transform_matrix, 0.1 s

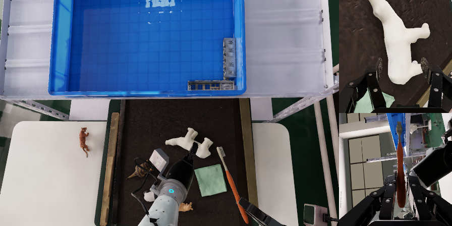R 366 -116 342, 57 82 2, -9 9 -99, 13. L 496 12 93, 51 -16 -84, 73 -43 53, 61. Camera 446 8 895, 23 11 -97, 7 -99 -10
right matrix: 0.815 -0.095 0.571 0.366 -0.564 0.095 0.821 -0.116 -0.132 -0.991 0.024 0.342; gripper: 0.013
left matrix: 0.450 0.732 0.512 0.496 0.887 -0.432 -0.161 0.012 0.103 0.526 -0.844 0.093; gripper: 0.061

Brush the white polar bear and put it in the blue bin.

right matrix: 0.815 -0.096 0.571 0.366 -0.564 0.094 0.821 -0.116 -0.132 -0.991 0.023 0.342; gripper: 0.000
left matrix: 0.451 0.687 0.569 0.501 0.887 -0.415 -0.201 0.011 0.098 0.596 -0.797 0.082; gripper: 0.062
